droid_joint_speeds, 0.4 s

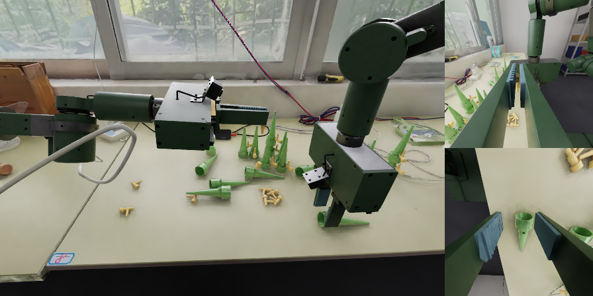R joints 65 91 -44 -104 -18 -62 142, 401 -195 52, -5 -2 -100, 100 3 -5, 42. L joints -20 62 4 -119 -50 3 -58, 450 -58 226, 6 -99 -10, -100 -6 0, 6. Torso joints 371. Base. Head 0 35. Camera 131 -2 377, 83 1 -56, 1 -100 -1

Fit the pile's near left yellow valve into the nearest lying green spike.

[0.07, 0.13, -0.03, 0.01, -0.10, -0.05, 0.14, 0.50, 0.00, 0.00, 0.00, 0.00, 0.00, 0.00, 0.00, 0.97, 0.000, 0.000, 0.000, 0.000, 0.00, 0.00]
